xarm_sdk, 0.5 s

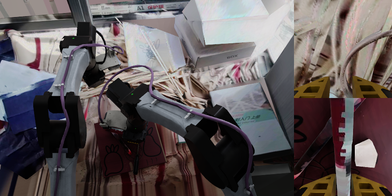R 325 54 24, 2 10 -99, 97 -25 -1, 14. L 541 179 35, 21 -3 -98, -88 -45 -18, 21. Camera -4 42 864, 48 -4 -88, -8 -100 0
right.set_servo_cartesian([325.3, 54.3, 23.6, -179.5, -5.9, 75.2])
right.set_gripper_position(125)
left.set_servo_cartesian([540.9, 178.6, 34.9, -169.6, -6.8, -64.1])
left.set_gripper_position(194)

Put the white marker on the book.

right.set_servo_cartesian([327.8, 22.6, 66.7, -179.7, -5.6, 71.3])
right.set_gripper_position(0)
left.set_gripper_position(201)
